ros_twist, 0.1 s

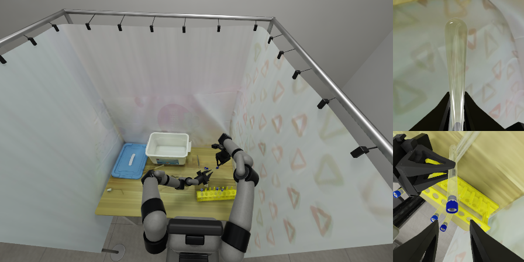R 440 -153 265, -27 19 -94, 58 -75 -31, 33. L 433 -101 160, 64 -76 -10, 73 58 35, 14. Camera -88 6 1235, 64 1 -77, 5 -100 2

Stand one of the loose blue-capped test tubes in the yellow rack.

right_twist: {linear: {x: -0.008, y: 0.009, z: -0.023}, angular: {x: 0.00, y: 0.00, z: 0.00}}
right_gripper: {position: 0.034}
left_twist: {linear: {x: -0.004, y: -0.006, z: 0.001}, angular: {x: 0.04, y: -0.05, z: -0.02}}
left_gripper: {position: 0.008}
